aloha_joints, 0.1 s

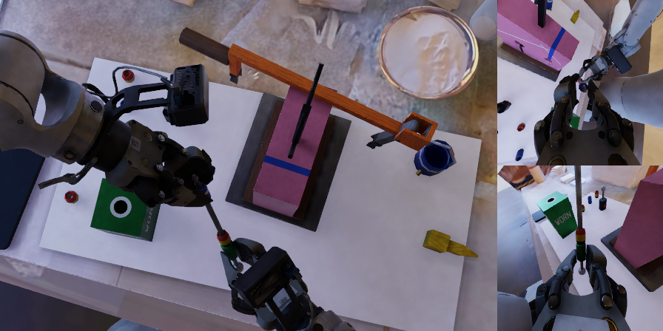R joints -19 -50 -38 -116 -20 25 -24, 249 61 73, 38 87 -30, 87 -45 -19, 17. L joints 44 -18 -34 -119 -9 -23 -47, 298 115 194, -2 -80 -60, -77 -37 52, 15. Camera 222 25 864, 18 7 -98, 36 -93 0
[0.760, -0.318, -0.589, -2.077, -0.160, -0.408, -0.813, 0.13, -0.334, -0.881, -0.666, -2.026, -0.352, 0.431, -0.422, 0.14]

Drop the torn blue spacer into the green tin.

[0.686, -0.284, -0.640, -2.051, -0.278, -0.428, -0.909, 0.00, -0.334, -0.881, -0.666, -2.026, -0.351, 0.431, -0.421, 0.00]
